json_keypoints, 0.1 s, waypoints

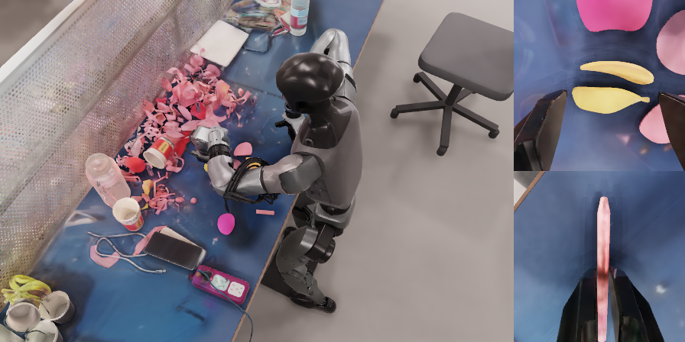R 121 -150 19, -17 14 -98, 69 73 -1, 7. L 308 61 25, -1 -15 -99, -100 -4 2, 65. Camera -163 660 1158, 25 -48 -84, -89 -46 -1
{"right": {"points": [141.4, -166.3, 136.1, 111.9, -159.4, 19.2, 130.4, -139.8, 18.8]}, "left": {"points": [309.8, 78.9, 143.9, 265.6, 58.7, 26.2, 350.6, 62.4, 24.5]}}

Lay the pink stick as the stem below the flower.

{"right": {"points": [143.5, -153.6, 173.1, 114.7, -143.5, 56.6, 128.6, -129.1, 56.2]}, "left": {"points": [297.9, 92.4, 177.2, 253.1, 72.0, 59.9, 337.9, 76.0, 57.5]}}
